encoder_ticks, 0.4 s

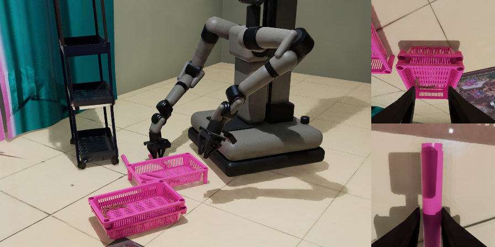R joints -17 31 -49 -87 -39 20 -61, 396 -105 19, -4 17 -98, 98 20 -1, 23. L joints -18 101 -49 -135 -82 -13 -31, 343 312 214, 44 6 -89, -13 99 0, 37. Camera 938 1688 881, -33 -88 -34, -93 36 0
1860,2401,1493,1063,1603,2276,1352,23,1839,3193,1494,515,1114,1898,1691,37

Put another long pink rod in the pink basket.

1860,2400,1493,1064,1600,2277,1352,0,1839,3193,1494,515,1114,1898,1691,38
